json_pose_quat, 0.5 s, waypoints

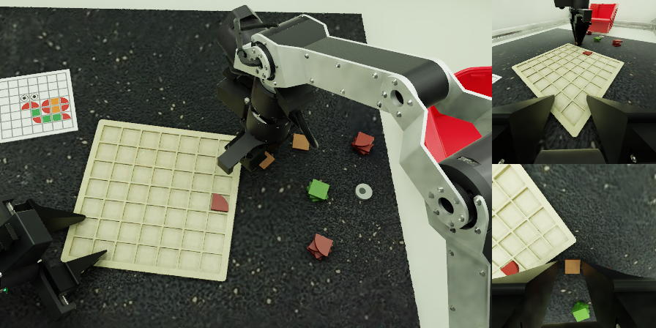R 356 -103 13, 0 0 -100, 69 -73 1, 38. L 237 131 14, 46 -67 -58, -84 -54 -4, 54. Camera 9 3 691, 44 -11 -89, -5 -99 10
{"right": {"position": [0.356, -0.103, 0.013], "rotation": [0.003, 0.929, 0.371, 0.001], "gripper": 0.038}, "left": {"position": [0.237, 0.131, 0.014], "rotation": [0.202, 0.776, -0.434, 0.411], "gripper": 0.054}}

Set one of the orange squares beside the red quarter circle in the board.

{"right": {"position": [0.356, -0.104, 0.013], "gripper": 0.016}, "left": {"position": [0.222, 0.144, -0.008], "rotation": [0.188, 0.807, -0.426, 0.364], "gripper": 0.052}}
